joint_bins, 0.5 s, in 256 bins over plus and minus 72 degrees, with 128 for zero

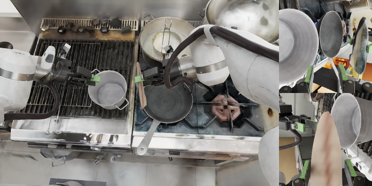R joints 17 10 -2 -133 82 112 -57, 446 36 242, -12 92 -38, 21 -35 -91, 56. L joints 1 -3 14 -143 -62 112 55, 444 224 234, 10 -82 -56, -3 -57 82, 42. Camera 71 -7 928, 43 6 -90, 7 -100 -3

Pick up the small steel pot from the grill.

133 126 128 130 96 146 139 165 126 123 119 122 147 162 111 126
